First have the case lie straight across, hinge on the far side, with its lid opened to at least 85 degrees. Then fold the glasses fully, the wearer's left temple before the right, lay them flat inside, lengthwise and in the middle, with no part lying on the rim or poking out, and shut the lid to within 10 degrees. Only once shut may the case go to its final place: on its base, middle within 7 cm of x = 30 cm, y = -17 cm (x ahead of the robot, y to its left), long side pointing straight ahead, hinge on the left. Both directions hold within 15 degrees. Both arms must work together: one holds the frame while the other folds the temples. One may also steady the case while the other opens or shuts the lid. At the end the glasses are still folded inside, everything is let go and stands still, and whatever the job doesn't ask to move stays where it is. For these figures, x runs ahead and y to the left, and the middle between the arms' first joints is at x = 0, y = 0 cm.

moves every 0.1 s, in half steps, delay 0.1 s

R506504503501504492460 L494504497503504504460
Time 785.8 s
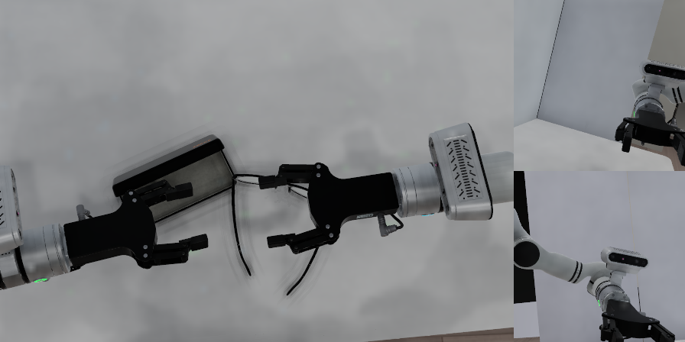C574 R503676288401506486487508599062e582646252 L484679289596513526529474408062e429643228

R509506505500506486460 L491506495507508509460
R517516506499510476474 L481512489510514517469
R523520509500514468492 L474516486513518524488
R527520512502516466500 L470518486515520526500
R527522512501516466500 L470518486516522528500
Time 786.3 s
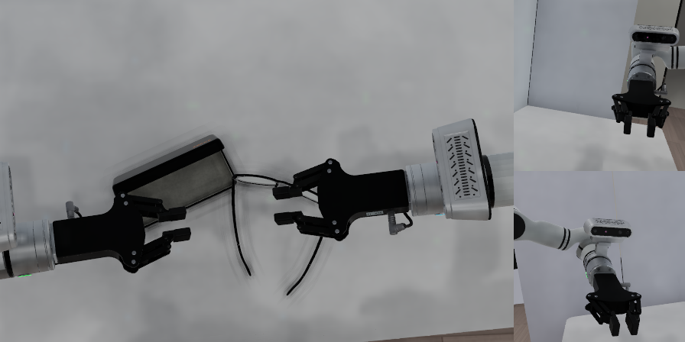C574 R507679291404529496499510599023e586648243 L480682286595526516520487403020e426640230

R529522512501516464500e534496468 L470518486514522528500
R531522512501514464500e537492477 L470518486516522528500
R532520514501514464500 L470520486516522528500
R530520514503516464500 L470520486517522526500
R529520512503514464500 L470518486515522526500
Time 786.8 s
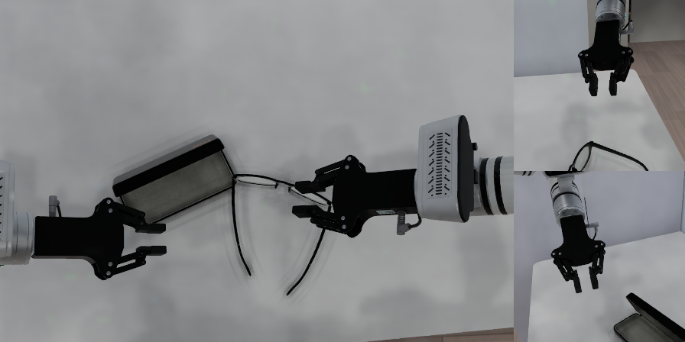C574 R514684294419558509516508598023e591648238 L472688282588548503501505400020e422637232

R529520512501514462500 L468518486514520528500
R526518514503512462500 L468518486516522528500
R522516513503512464500 L468520484517522526500
R521516511501514464500 L468520486517520526500
R517514510503512464500 L468520486514520528500
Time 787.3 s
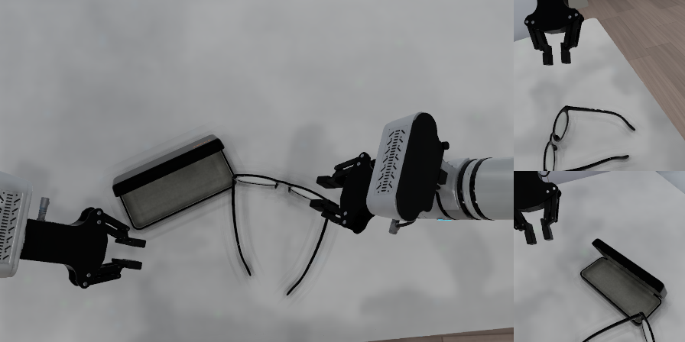C574 R521689297445581518532501595023e591646243 L464693278573569496479517404020e420636231

R510526513502510468500 L472516486513518524500
R506532513501508476500 L477512489512514518500
R505530511500506482500 L481512489508512515500
R503522508500504486500e493494519 L487508494505510511500
R499518504502504488500e495492520 L487506494505508511500
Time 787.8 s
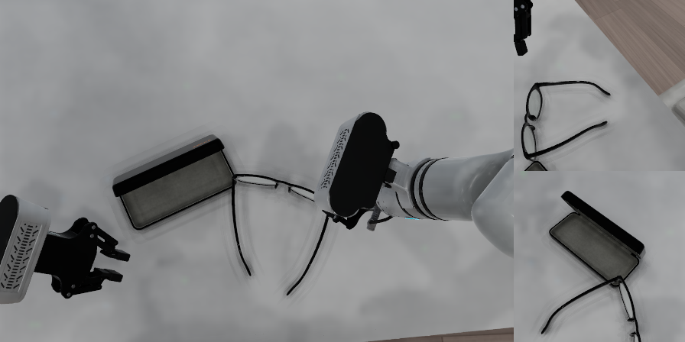C574 R523696299464591521539494592023e585646250 L459696276560579494464521409020e419636229

R501516506501502490500 L487506494507508511500
R499514506501502492500 L489506494505506509500
R496512503501504494500 L491506495503506508500e489496492
R494512501499502494500 L491506495505506509500e489494492
R498508502e500492514 L492504499505504505500
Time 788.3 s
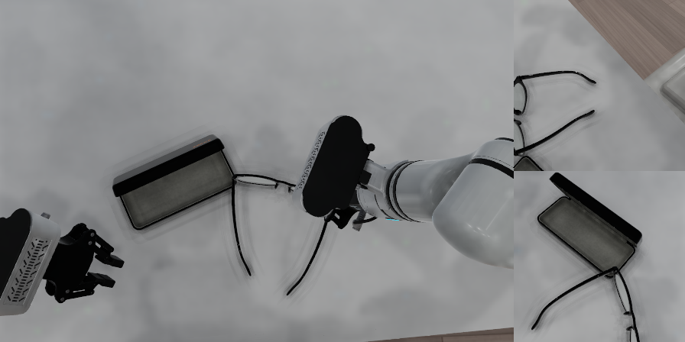C574 R523700301472593523541490591023e584645253 L457697275553585495457522413020e418636227

Re509492511 L492504497503504504500
L490504497503506508500
L492504499501504506500
hold
hold
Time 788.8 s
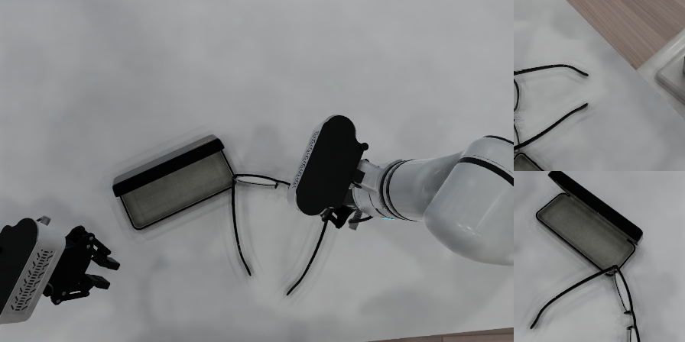C574 R522700301472593523541490591023e583645254 L456698274550586495454522414020e417636227

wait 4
R493526505
R486550512
R485554510
R485544510
R487536508
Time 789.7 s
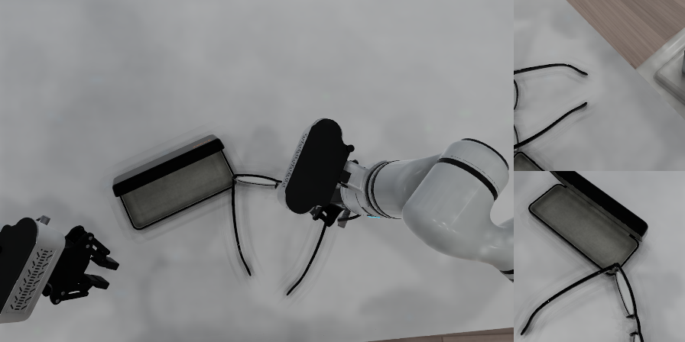C574 R520710303473594522541490591023e582645253 L455698274550587495453521414020e417636227

R491526505e503494508
R492522503e506492513
R497518508
R497514506
R496512503
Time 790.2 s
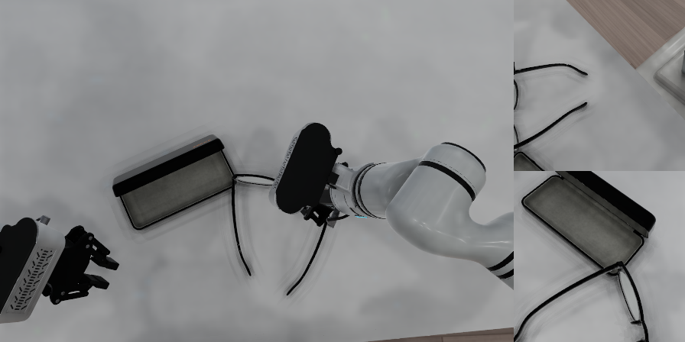C574 R519716304473594522541490591023e582645254 L455698274550587495453521414020e417636227

R494508503
R494510503e502492512
R494512503e504492513
R499510506
R499504504500500500477
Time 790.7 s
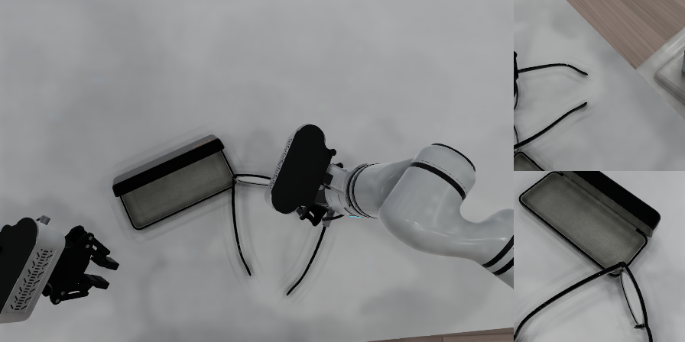C574 R517719305473593523541490591023e582644255 L455698274550587495453521414020e417636227

R498500500500500500477
R498500500500500500490
hold
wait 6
R499480492 L501502504503504504500
R500462486 L503504510507508511500
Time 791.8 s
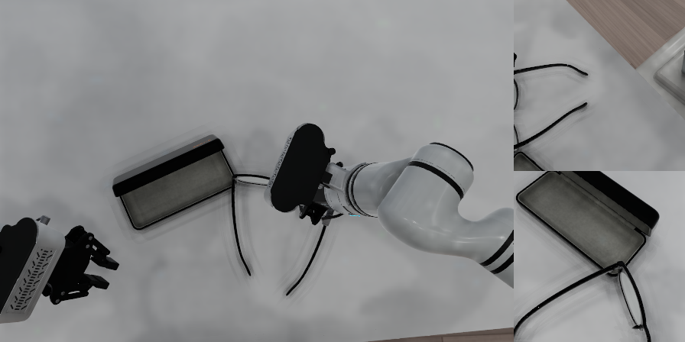C574 R517718304473594522541490591003e582644255 L455699274548587495452521415020e417636227

R498446482 L506506519512514516500
R497440475 L507508523514516518500
R492452481 L508506517510512515500
R509456507498498500498 L508506519510514515500
R522446529e515470538 L507508521512516518500
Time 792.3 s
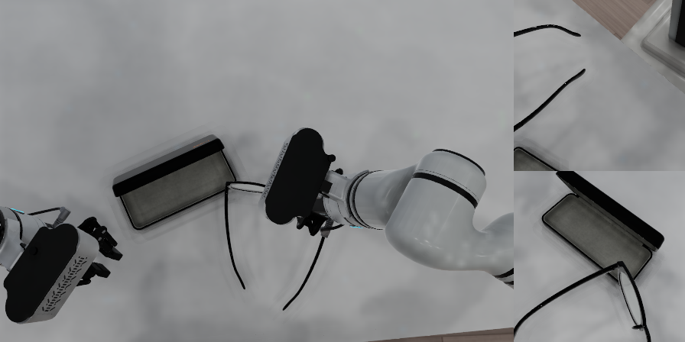C574 R516705300472594520540492591003e583642258 L455701279533594498439520424020e419636230

R522452533 L510504519510512515500
R525472542 L508504517510512513500
R533484555498498502498 L508506519512516516500
R536486561 L508508519510514515500
R535486559 L509506521510514515500
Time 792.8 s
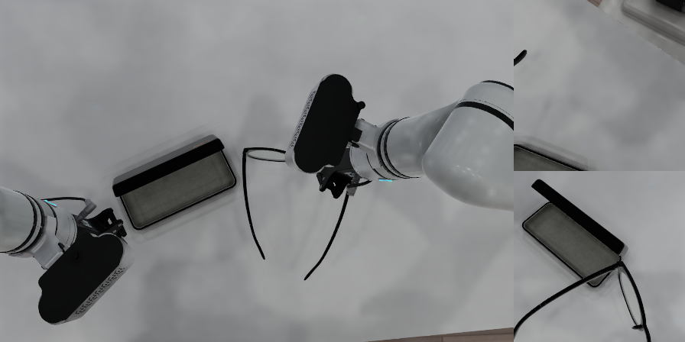C574 R524698313471594519540493592003e586635265 L456703284517598504426516435020e422636233

R533486559 L507506521512514518500
R533486557 L510504519510514515500
R518488533 L509502511507508509500
R515490526 L509502511507508509500
R514492528 L506506513509510511500
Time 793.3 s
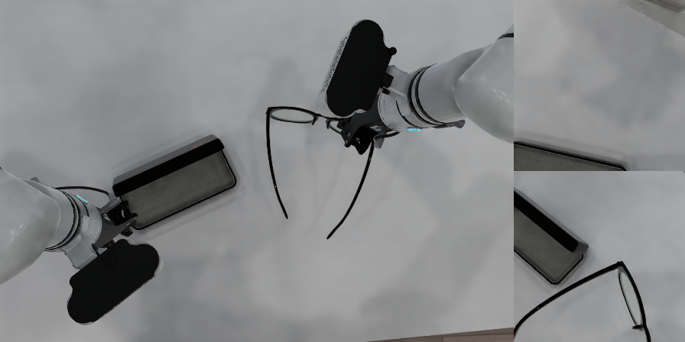C574 R530696323471594519540493592003e588630270 L456704288505599511418510444020e425636236

R520492533 L510504515509510511500
R513492524 L509502511507508509500
R510494517 L509502509503506504500
R503494510 L507504509505506507500
R501496504 L507504511507510511500
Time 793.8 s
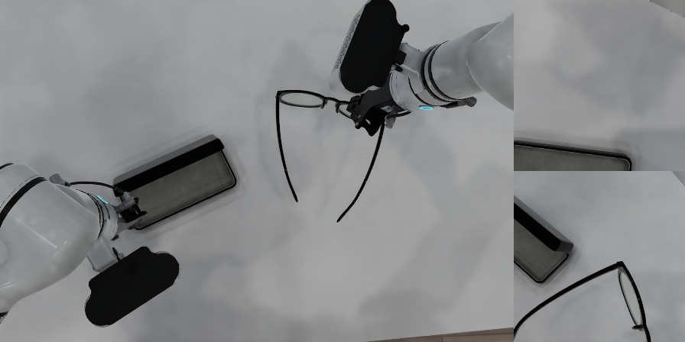C574 R532695327472594520540493591003e588628271 L457705290497599515414506449020e427636237

R502496502 L509504511507510511500
R502498502 L508502513507508509500
R502498502 L509504511507508507500
R502498502 L507504511507508507500
L507502507503504504500e499492510
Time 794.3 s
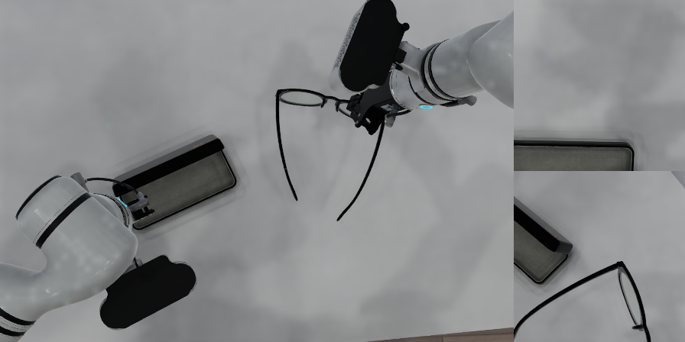C574 R532694327472594520540493591003e588628271 L457707293490597521410500457020e429637239

L508498503e497492510
hold
hold
hold
L497528508
L492556515
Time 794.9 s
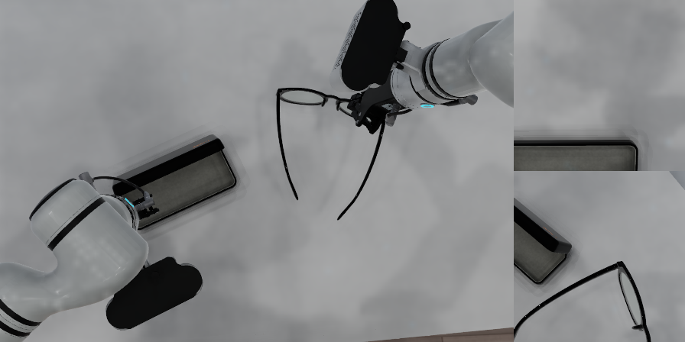C574 R533694328471594520540493591003e588628271 L458708295489597522410500457020e429636239

L495540507
L499534506
L501540510
L497542508
L501526504e497494506
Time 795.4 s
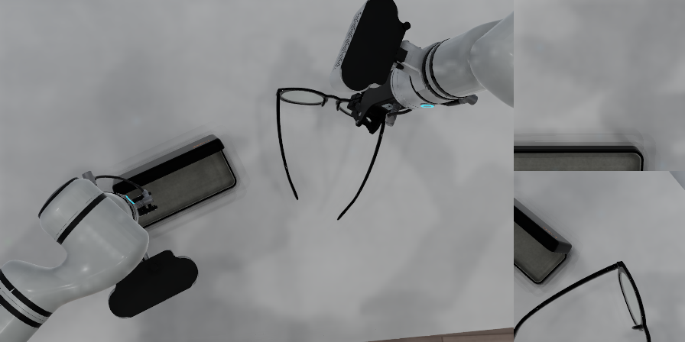C574 R533694328471594520540493591003e588628271 L456720297489597522410500457020e430637239

L502520502e495492507
L499518508
L497520506
L504516503
L504514503
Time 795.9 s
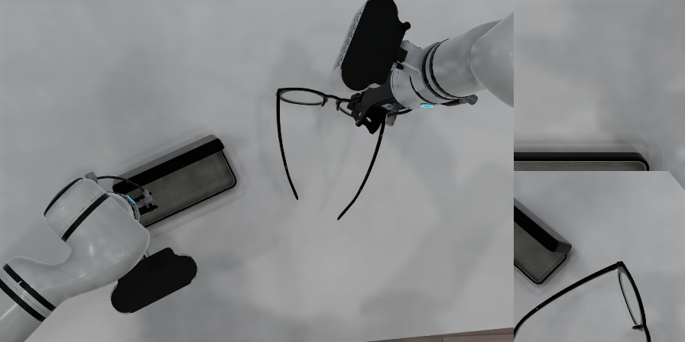C574 R532694328471594520540493591003e588628271 L455724298489597522410500456020e430637239

L504514503
L504514503
L504512503e499494508
L504508501e495492509
L500502502500500500481
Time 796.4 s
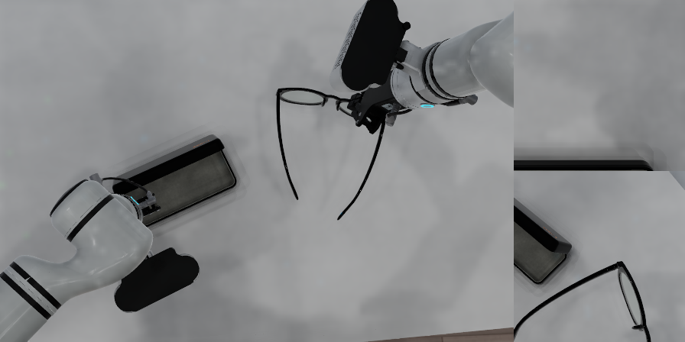C574 R532694328471594520540493591003e588628271 L456727299489597522410500457020e431637240

L500500500500500500481
L502500500500500500492
L502500500500500500495
L502500500500500498495
L502502500500500498495
hold
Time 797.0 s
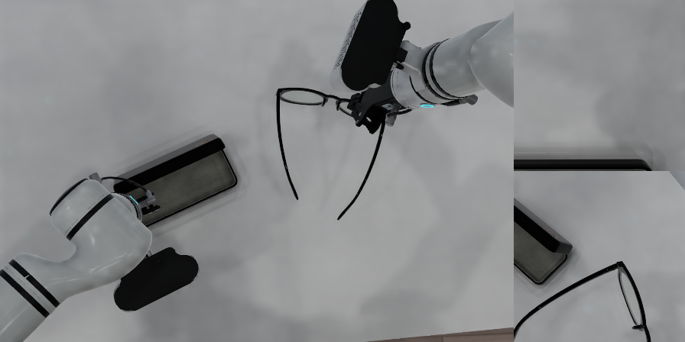C574 R532694328471594520540493591003e588628271 L455727299489597522410500457006e431636241

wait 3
L506492501500502500495
L512482504
L539486511500514500495
L560494518500522500495
L549498511500514498496
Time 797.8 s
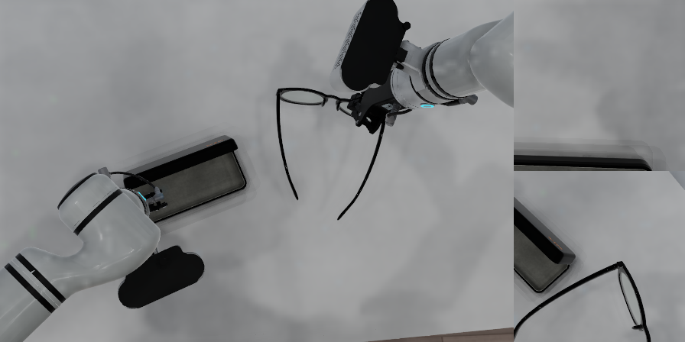C574 R532694328471594520540493591003e588628271 L462725301491597522406499465006e433635243

L545498510500514498496
L543500510500516502496e521486527
L553500509500516500496e523484527
L541498510500512498496
L529500508500510500496
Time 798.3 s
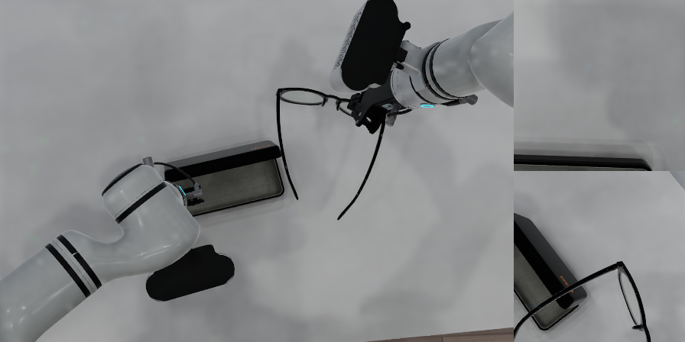C574 R532694328471594520540493591003e588628271 L472725303494597524403500476005e438633248

L526502505500508500496
L524502503500508498496
L518502502500506500496e506488515
L514502504500504500496e508484517
L509498505
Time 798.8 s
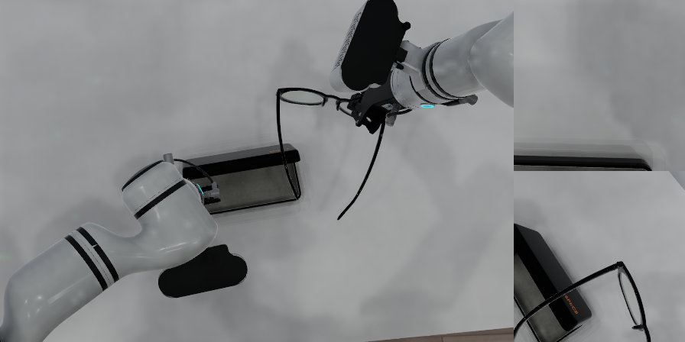C574 R532694328471594520540493591003e588628271 L478726304496597524402500482005e441631251

L503504504
L504508503
L508510501500502500496
L508506499500504500514
L506502499500502500514e503492508
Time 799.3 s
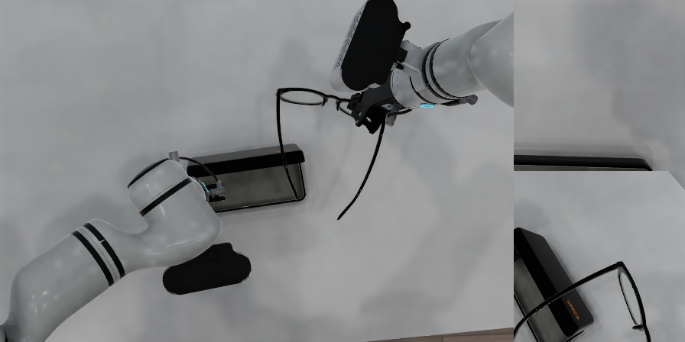C574 R532694328471594520540493591003e588628271 L478727305496597524401500483007e442631252

L504500501500500500511e501490508
L497498504
L496500501
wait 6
R504500497496506501498 L501480496
R507500495493514505498 L503460494
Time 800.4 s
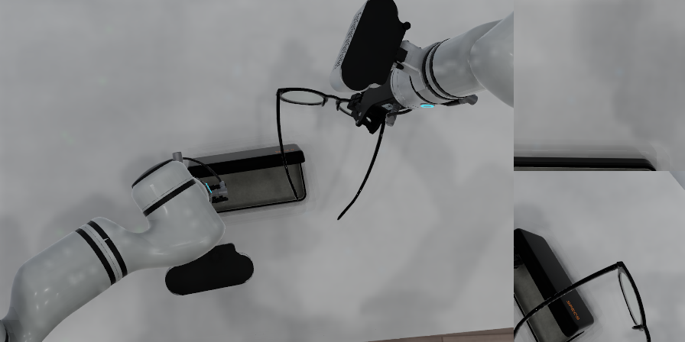C574 R532694327471594519541494591003e589629271 L479726304496597524401500483017e443629253

R513500490491522507498 L516454514
R518500486489528509498 L526456534
R518500484489528509498 L523464539
R518502484489528509498 L515474536
R515502482489530509498 L509478536e521468523
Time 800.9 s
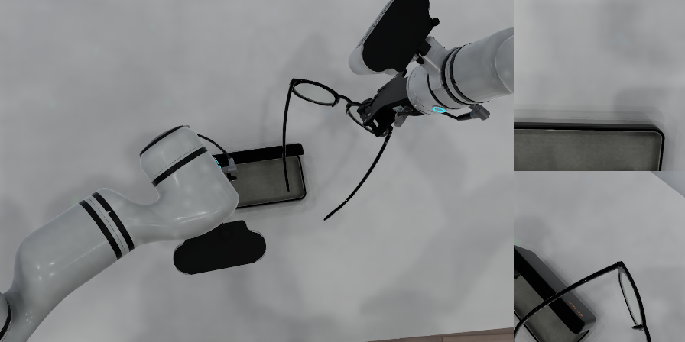C574 R536694325468593518562506578003e591631268 L482716311495597524401499483017e444624257

R513502481489530509498 L509480536e521468523
R509502479489528509498 L504474513501500490483
R507502477489528509498 L506470485503498480483
R503502474489528511498 L508466483504494472492
R504502472489528511498 L511460493504492466500
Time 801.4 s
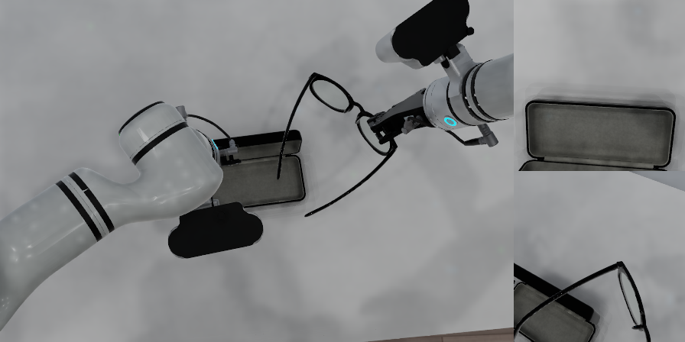C574 R539693319465592518581520555003e593635262 L486708313511596526403516482000e438621257

R500502470487528508498 L522456515505492462500
R498502469487530508498 L528456532505494462500
R496502471489528509498 L533454541505494462500
R498502469489526509498 L531456538505492462500
R497502475491520507498 L531458538505492462500
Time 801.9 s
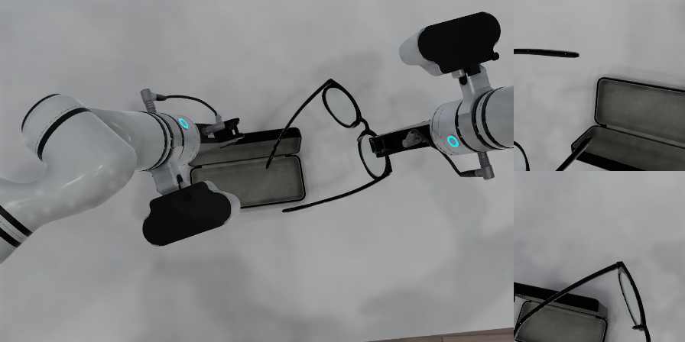C574 R538693312462591518590531531003e594638257 L494697320539587531414546479000e428623253

R498502484496514503498 L533458539505492462500
R499502492498508502498 L534460535505492462500
R501502496 L538462529503492462500
L522480515501494478500
L527490506500496482500
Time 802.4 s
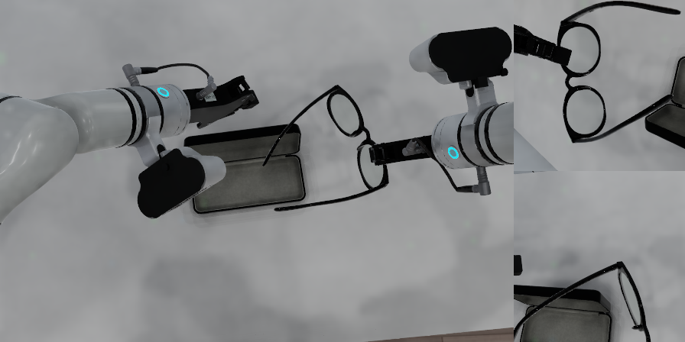C574 R538693310462590519591533525003e593640254 L501688328560571537432570476000e427627249

L538492503503498478500
L538494503501496478500
L528496502500496486500
L522498499501498490500
L519502494501498492500
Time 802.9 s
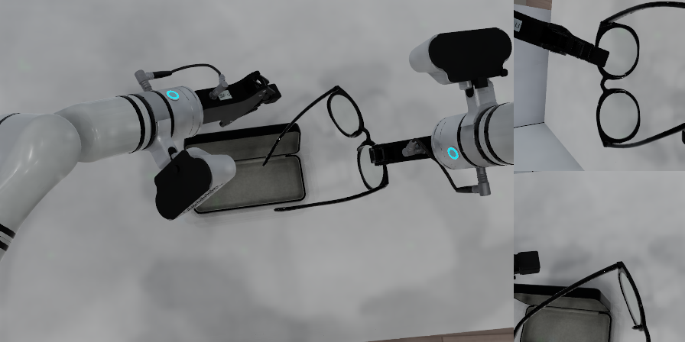C574 R538693310462590519591533525003e593640254 L509686329569561540443579477000e430631246

L515506494499498492500
L517502496501500494500
L515502496501498494500
L515502496501498494500
L515502494501500494500
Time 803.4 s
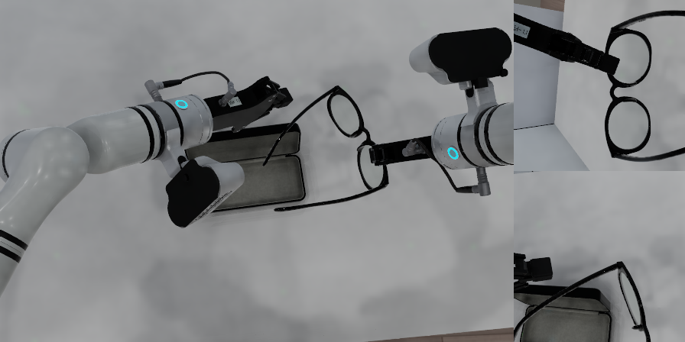C574 R538693310462590519591533525003e593640254 L512687328571557541448582476000e432634245

L510500497
hold
hold
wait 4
L513502480
L528504459498500498500
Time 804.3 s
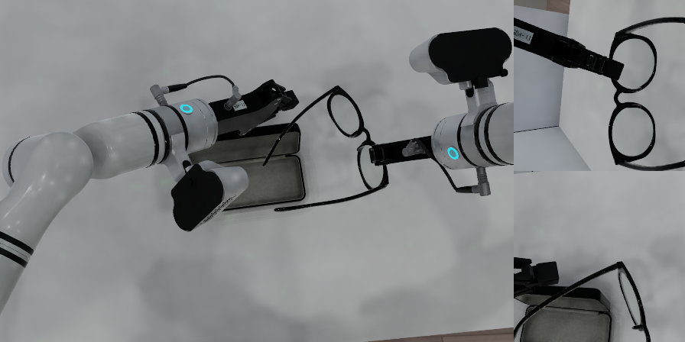C574 R538693310462590519591533525003e593640254 L514687326572556541450583476000e433636243

L545510451
L554514459
L536508474
L532508488e505496509
L539514495e512494516
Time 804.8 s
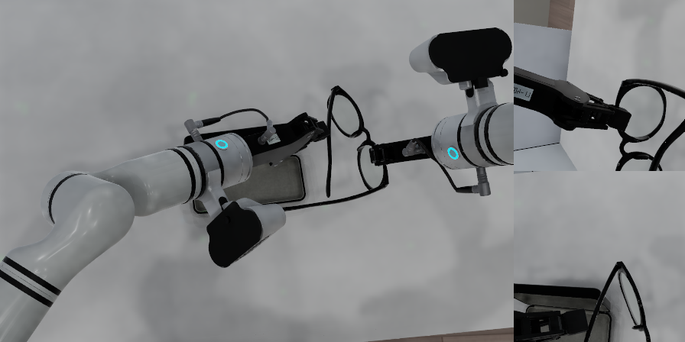C574 R538693310462590519591533525003e593640254 L525691318573555540450583475000e435639239

L539514497
L530510502
L520508501
L516506500
L508504499e496488514
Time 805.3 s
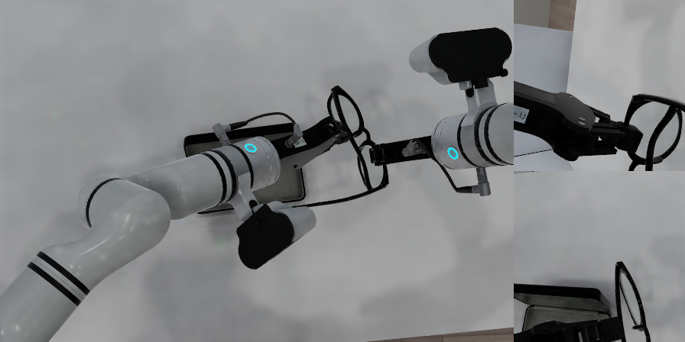C574 R538693310462590519591533525003e593640254 L531693318573555541450583475000e437638241

L504500499e492488513
L481478487
L470458468
L470462452
L477470443
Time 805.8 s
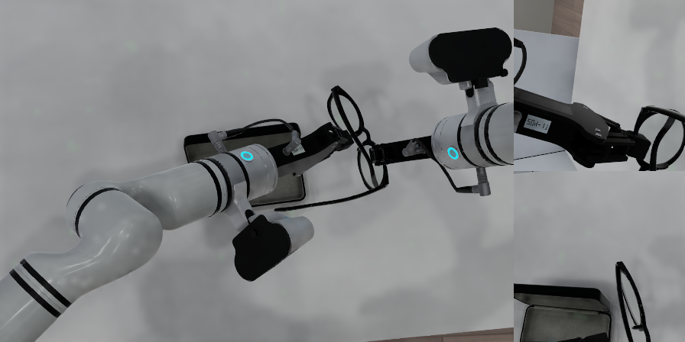C574 R538693310462590519591533525003e593640254 L528686312573555540451584475000e431637239

L486472438
L489484460
L502494458
L510494441e497516463
L520490428e502520458
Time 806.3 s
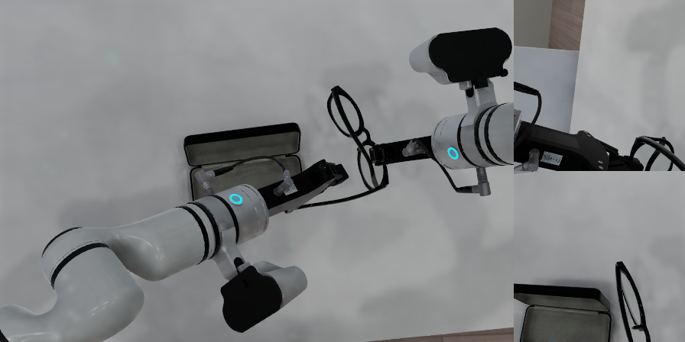C574 R538693310462590519591533525003e593640254 L528681298573555540450583475000e426640230

L510494459
L506522473
L506544471
L493540505
L481520550
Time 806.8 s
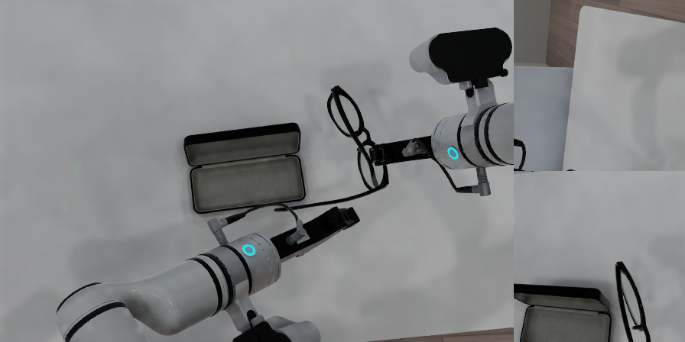C574 R538693310462590519591533525003e593640254 L529687292573555540450583476000e427642226

L482506546
L490506545
L496508560
L493506552
L506506543
